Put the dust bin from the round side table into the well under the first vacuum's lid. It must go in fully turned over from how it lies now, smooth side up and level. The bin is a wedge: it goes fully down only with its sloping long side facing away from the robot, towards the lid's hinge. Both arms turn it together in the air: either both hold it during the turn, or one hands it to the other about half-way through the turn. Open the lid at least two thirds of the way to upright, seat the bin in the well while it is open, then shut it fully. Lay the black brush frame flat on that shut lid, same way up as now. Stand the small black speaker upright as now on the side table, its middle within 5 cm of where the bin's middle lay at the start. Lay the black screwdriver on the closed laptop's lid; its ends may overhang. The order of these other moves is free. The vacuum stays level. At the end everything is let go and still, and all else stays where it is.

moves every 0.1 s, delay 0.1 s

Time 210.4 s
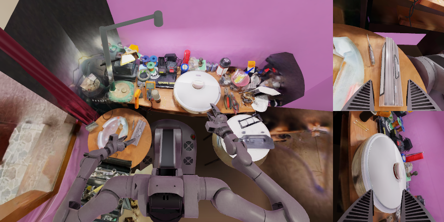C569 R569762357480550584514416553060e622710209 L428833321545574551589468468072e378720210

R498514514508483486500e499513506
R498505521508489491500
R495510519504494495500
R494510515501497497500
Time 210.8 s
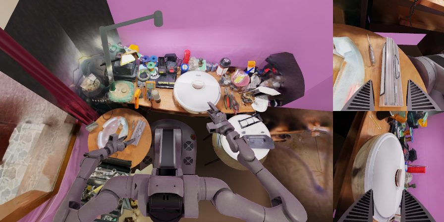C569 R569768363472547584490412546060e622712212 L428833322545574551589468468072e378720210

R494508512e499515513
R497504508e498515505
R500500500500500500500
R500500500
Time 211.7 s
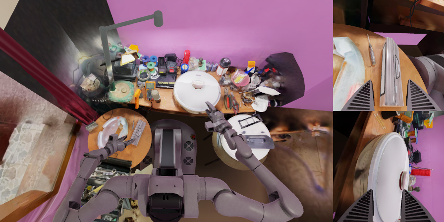C569 R567773365471549582488413547060e622716216 L428833322544574551589468468072e378720210

R501500502503499501500e496511495
R501501503e495515496
R501494508
R500498506
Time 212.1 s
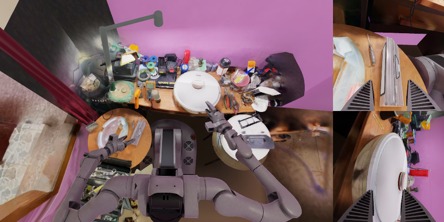C569 R567773366470546583488411545060e621718215 L428833322544574551589468468072e378720210

R499503503
R500503502
R501503502e498508499
R501502502e497509499
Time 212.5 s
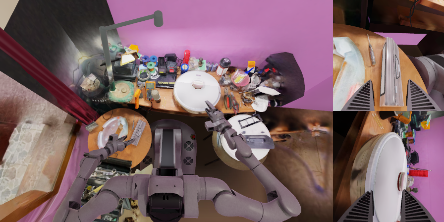C569 R566773367469546583488411544060e622719217 L428833322544574551589468468072e378720210

R501501502
R501501502
R501501501
R500501501
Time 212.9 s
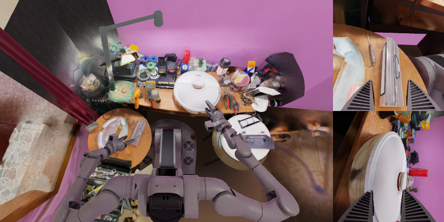C569 R567774368469546584488411544060e621721217 L428833322544574551589468468072e378720210

R500502502
R500502502e498507500
R500501502e497509500
hold
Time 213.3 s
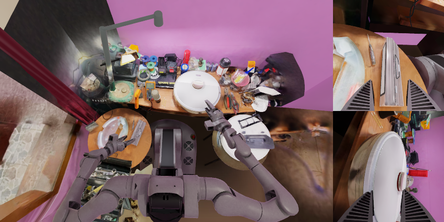C569 R566774368469546584488411544060e621722217 L428833322544574551589468468072e378720210

R500501501
hold
R500502501
R500501502
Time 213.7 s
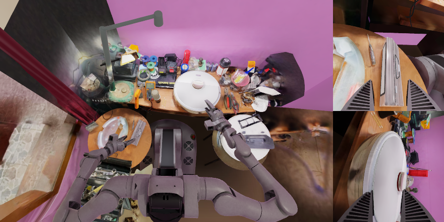C569 R566774369469546584488411544060e620723217 L428833322544574551589468468072e378720210

R500500503
R500496504e498508502
R500492504e497509502
R500484505
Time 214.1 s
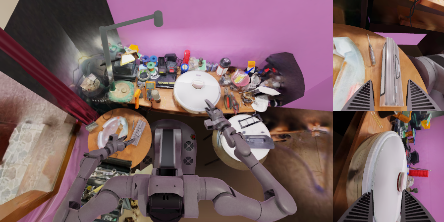C569 R566773370470547583488412545060e620724218 L428833322544574551589468468072e378720210

R499478505
R499484504
R499493502
R499497501
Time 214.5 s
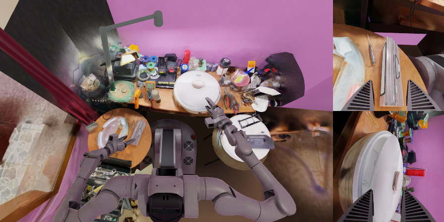C569 R566768371470546583488411545060e620725219 L428833322544574551589468468072e378720210

R499497501
R499497501
R500498501
R500498501
R500498501
R500498501
R500498501
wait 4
R500495502 L502503502
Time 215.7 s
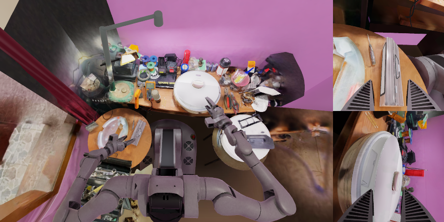C569 R566768371470546583488411545060e620725219 L428833322544574551589468468072e378721210

R500489504 L504507504
R500477511 L509514510
R500468516 L511519515
R500459527 L509516517
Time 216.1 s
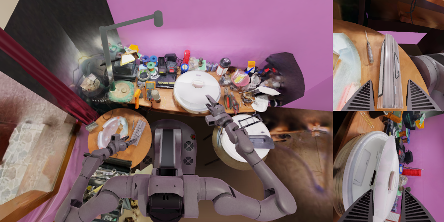C569 R566761374469546583488411545060e621724223 L431838323545574550589467469072e378723213

R501455535 L506512516
R503458539 L504508512
R503465538 L503505510
R503477531e502484532 L502503506501500500460
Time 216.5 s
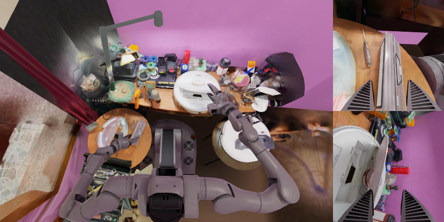C569 R567745387469546583489411545060e624718236 L434843327545574551589468468072e379729217

R501485524e501488524 L500500503501500500460
R501482521 L500500501500500500460
R501487518 L500500500500500500460
R501495515 L500500500500500500460
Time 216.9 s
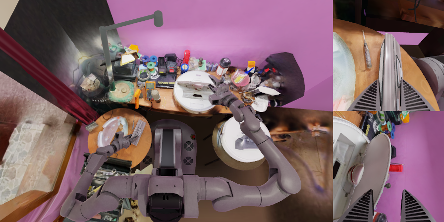C569 R567741396470547583488412546060e625712246 L434843328545573551589468468043e379729218

R502481518 L501500499500500500460
R502475520504499500500 L501494499
R502478519503499500500 L500487498
R502480519e498505517 L501473495
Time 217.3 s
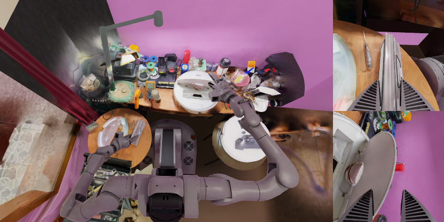C569 R568741401469548582488412547060e625713252 L433842328544573552589469468043e379728217

R502478520503500500500e495513519 L503464492
R502478522504500500500 L505473491
R501484521 L505484491
R501488524e484529527 L503492495
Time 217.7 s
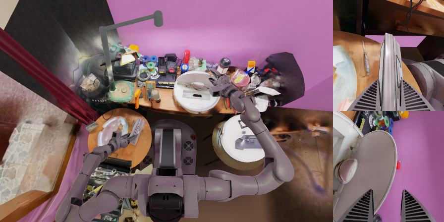C569 R569737408469547583487412545060e623718259 L433830327544573552589469468043e377723213

R501491528e480530531 L502497497
R497496523 L502499498
R498495518 L502499499
R500498509 L502499499
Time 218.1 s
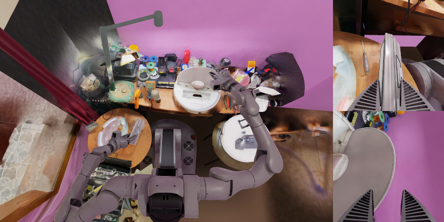C569 R570735417469546583488411544060e618726269 L434829326544574551589469468043e377722212

R499500503
R500502500
R500504500
R500504500
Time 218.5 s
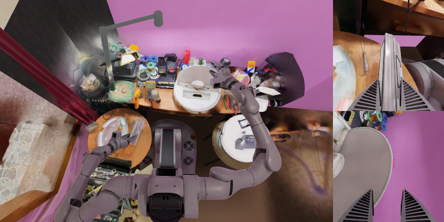C569 R570734419469545584488411544060e617727271 L434829326544574551589468468043e377722212

R500504500
R500505499
R500505499
R500505499
R500505499
R500505499
R500505499
R500505499
R502502495 L503494500499500497490
R503498491 L506489499498501495490
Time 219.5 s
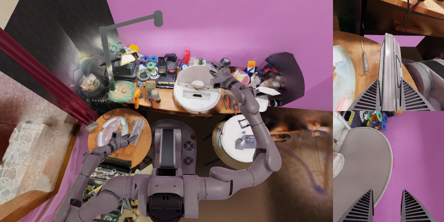C569 R570734418469545584488411544060e617726270 L434828326545573551589467468043e377722212

R506490481 L513476496497502488490
R509487473e509496478 L518465495495502482490
R506496471501499499500e505505474 L524452492493502476490
R497510470501496500500 L529443490492503472490
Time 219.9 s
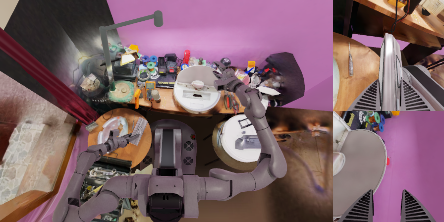C569 R573725411469543585488410541060e620725263 L441815324561565546579447469043e376720213

R485518467506492500507 L531438491491504470490
R475520465510489501507e489538461 L531437493490504469490
R465531459512485501511e483545457 L531437496491503469490
R462524458516484502508 L533438496490503469490
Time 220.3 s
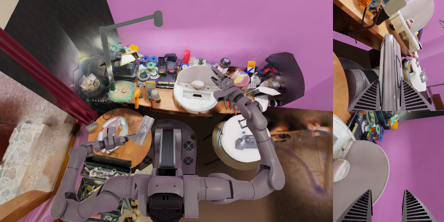C569 R567726399459531586482405525068e618734250 L455789319586537535546414477043e374719219

R460523455517483503512 L533439498490504470490
R460518454517482503509 L532440500491504471490
R462515451514479503513e492510482 L533440503491504471490e497503530
R462513448511477503509e498502493 L533441504490504470490e498504532
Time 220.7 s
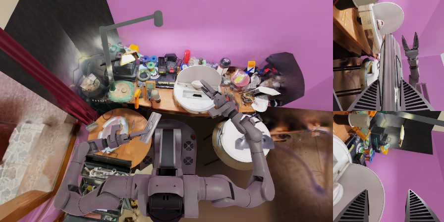C569 R550731381437508577481402494083e611746237 L470763317596499527502400491042e374723228

R462512446507476502505 L527451505492503476490
R463508446504474502500 L523457505494502480490
R466502446500472501500 L517471503496502486490
R468497447498471500500 L510482503498501491490e501504511
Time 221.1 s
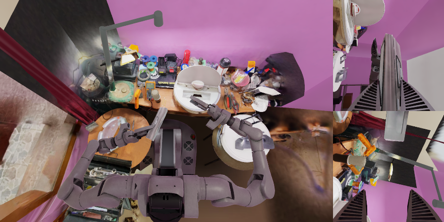C569 R533737359413499550490402481089e612745240 L481743318592470525468405505042e374726237

R471494450496472500500e516471540 L504491502500501496490e498497509
R475492453496473500500e512472542 L501497501
R480492462497478498500
R480487469498481499500
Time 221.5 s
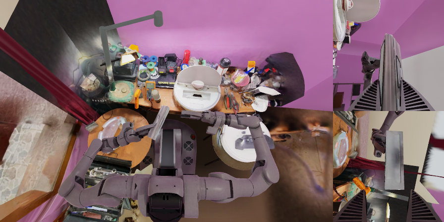C569 R520739336401500512498401488089e616737255 L483740318591465524462408506042e375727240

R475489479499487500500
R471490488501492501500 Le498493503
R476493494501496501500e502491509 Le497493503
R483494500e506488504
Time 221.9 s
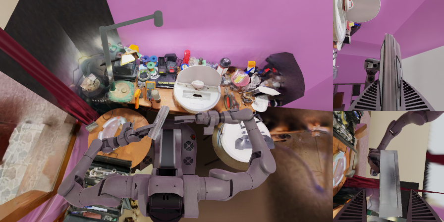C569 R509737327400501494500400491089e614736264 L483740318591465524463407506042e374726240

R494494505
R498496503
R499498501
R499498501
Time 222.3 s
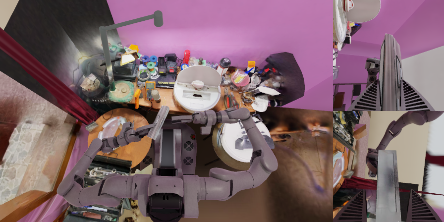C569 R506736327400501494500401490089e616733265 L483740318591465524463407506042e374725241

R499498501
R499499501
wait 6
R496499500
R491499500
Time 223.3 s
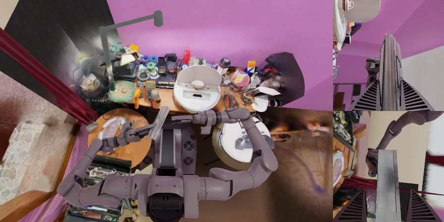C569 R506736328400501494500401490089e616733265 L483740318591465524463407506042e374725241

R481499499501501500500
R473500498502501500500e501499498
R475501497
R481498499
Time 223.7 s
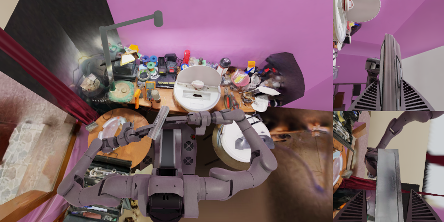C569 R498737327400501495500401489089e615734265 L483740318591465524463407506042e374725241

R486497499
R489498500
R495499501501501500460
R498498500501501500460
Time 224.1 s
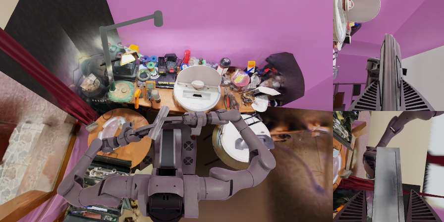C569 R492737327400501495500401488079e615734266 L483740318591465524463407506042e374725241

R500499500500500500460
R501499500500500500460
R501499500500500500460
R501499500500500500460
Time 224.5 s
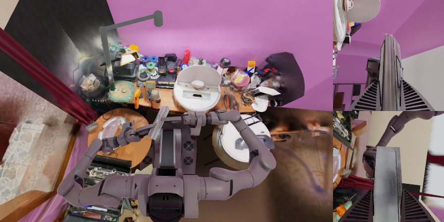C569 R492736327400501495500401488059e615734265 L483740318591465524463407506042e374725241

hold
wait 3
L500500500500500500528
L500500500500500500528
L500500500500499500526
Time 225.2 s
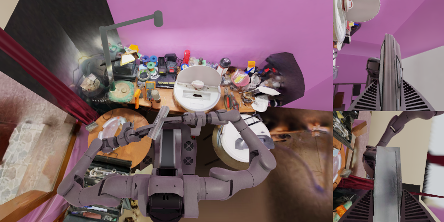C569 R492736327400501496499401488059e615734265 L483740318591465524463407506053e374725241

L500500500500500500505
hold
hold
hold
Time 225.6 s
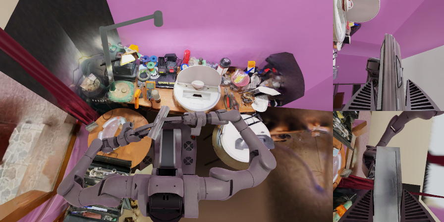C569 R492736327400501495499401488059e615734265 L483740318591465524463407506068e374725241

L495503498
L490505497
L476510495499499501500
L466514493499498502500
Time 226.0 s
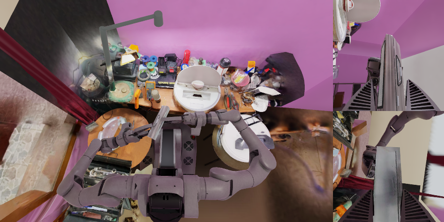C569 R492736327400501495499401488059e615734265 L480741318591465524463407506068e374724240

R503502504497500499490 L459524496498495509508
R506503509495501497490 L456530501498493516508e491465483
R512505518491501494490 L456536502496491520513e493463479
R517505525487502492490 L456539504495490521510
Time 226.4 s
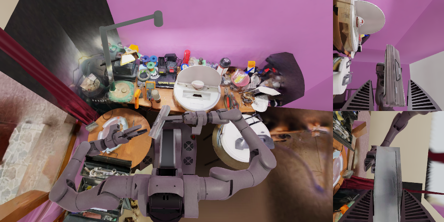C569 R494738329400503496497400495059e615733267 L463748319593479531478403502077e371715234

R519504530487502491490 L450544504495488524515
R520503531488502491490 L444544506495486526511
R519501530489502491490 L442546505495486527517
R518500529489502492490 L441544505495486527512
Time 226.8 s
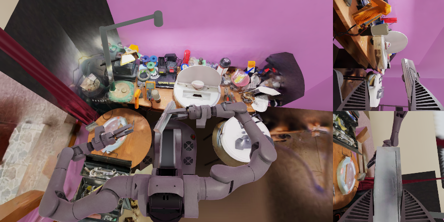C569 R502742339401514497485403518059e615728274 L441765324587514548514401505095e371705220

R518500528489503492490 L440542507495486527516
R517500528489503492490 L439540507495487527512
R520501530488505491490 L440537507495487527509
R521503531487506489490 L440535507495487527500e511507475
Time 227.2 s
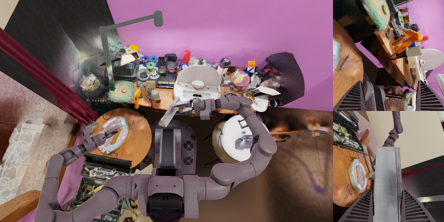C569 R509744348403524496476410538059e615721280 L416782328563549560550415516114e373700209

R526505533484509487490 L440534506494488527500e510513480
R530507535482512486490e502487504 L437529510495488528500
R533508534482515486490e505487500 L436528510495488529500
R532512530481516486490 L436529509494488529500
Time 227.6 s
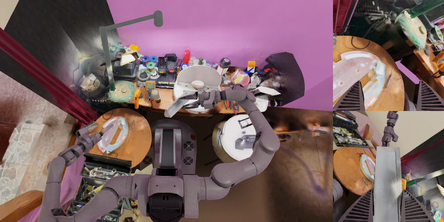C569 R521747361409540502469428562059e615715283 L391797331527573563575443534116e376702203

R532511526482516486490 L437531507492489528500e496513514
R530507524484516486490 L437529509493489528500e492516523
R529508521485516486490 L440525515495490527500
R528508519486517486490 L444525516495490525500
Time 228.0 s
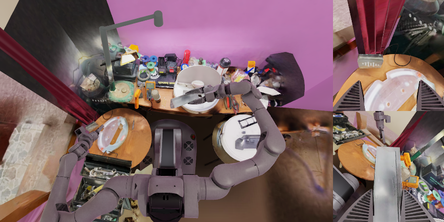C569 R533752371419558509475453584058e617709282 L364813333484582555584482551116e374706209

R528509518486517486490 L457523520497494516500
R529508518486517486490 L470519526500497508500
R529508519486517486490 L480513521501499504500
R530509520486518486490 L488505518
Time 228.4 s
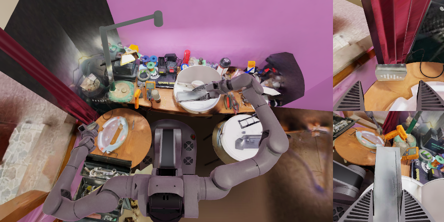C569 R545756378435575512491476597058e617704285 L349825338464580548581501558116e371710224

R528511522487517487490 L494501510
R524512522488515488490 L497498505
R514517521492509492490e481487525 L499498503
R506521521496504496490e483492520 L499498502
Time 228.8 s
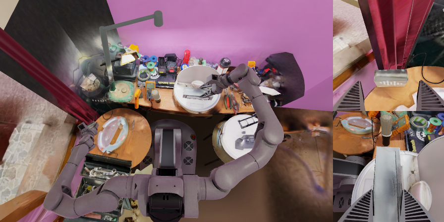C569 R556763385451586509510495599058e611700294 L347826341464579549581501558116e371711228

R502510520
R499508513
R499507505
R500505500
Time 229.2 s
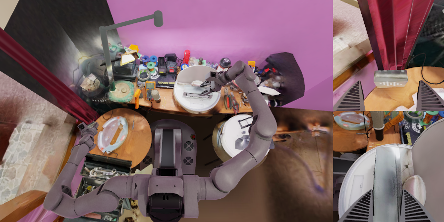C569 R557768392453587510512496599058e606699300 L347826341464579549581501558116e371711228

R501503499
R501503499
R501503499
R501502498
R501502498
R501502499
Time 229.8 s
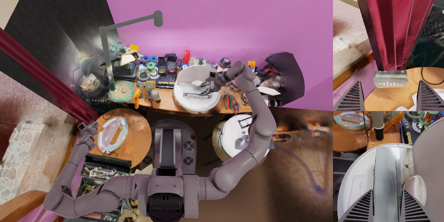C569 R557768392453588509512496599058e606699300 L347826342463579550581501558116e371711228

R502501500
R502501499
R501501499
hold
hold
hold
R501501499
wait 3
R500505500500501499490 L498504502
R500510499500502499490 L497508505
R501512499 L494516510500499500500
R501514498 L491521516
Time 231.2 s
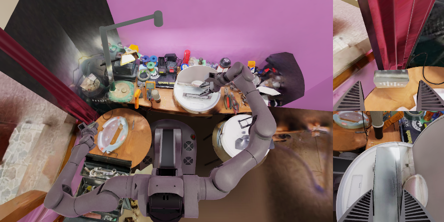C569 R557770392454588510513496599058e606699300 L347829342464579549581501558116e371712230

R500516498 L490515519502498500500
R500517497e503498497 L490508519
R500516496e504496497 L493506514
R498505502 L494504510
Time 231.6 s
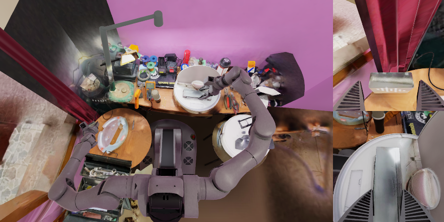C569 R558778390454588509514497599058e607701299 L344837347463579549580501560116e371715237

R498504501 L497501506500500500460e502508501
R499506500 L499500503500500500460e502507497
R499505499 L500501500500500500460
R499503499 L499501499500500500460
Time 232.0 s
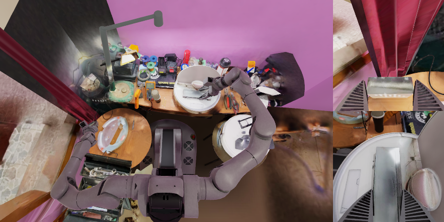C569 R557780390454588510514496599058e608700298 L343837349463578550580500560100e372718238

L500501499499500500460
hold
L501494498
L501488496
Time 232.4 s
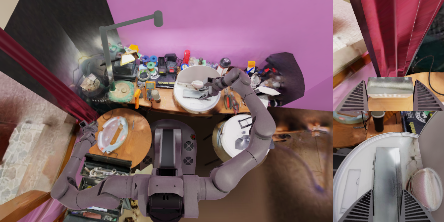C569 R557780390454588510514496599058e608701298 L343837349463578550580500560100e372717237

L505476494
Re501492500 L507469490
Re501491500 L508478489
R500500500 L500500500500500500490
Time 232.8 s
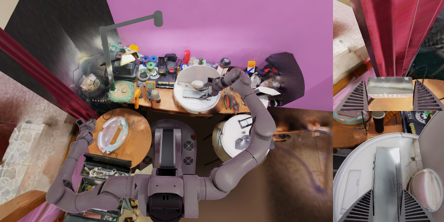C569 R557781390453588510514497599058e608700298 L343824349462578551580500560100e371713234

R500500500500500500490 L500500500
L499492502
R500502498 L501498498
R500502498 L501503496
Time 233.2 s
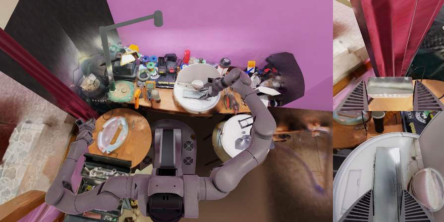C569 R557781390453588510514497599058e608699298 L343823350462577552580499560100e371712232

R500502498 L500502498
R500502498 L500502498
R500502498499500500514 L506501496498501500490
R500502498499500500511 L511501495498503500490
